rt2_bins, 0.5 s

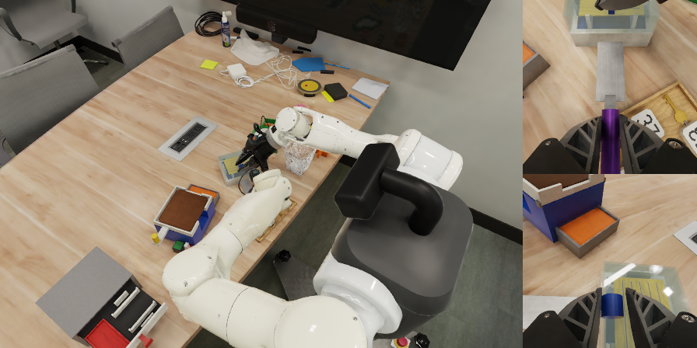R 492 -252 85, 51 50 -70, 80 -57 18, 20. L 380 -171 61, 41 -29 -86, -58 -82 0, 16. Camera 31 322 956, 34 -52 -78, -83 -56 1

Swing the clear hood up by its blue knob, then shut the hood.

0 128 128 128 128 128 128 212 128 128 128 128 128 128 255
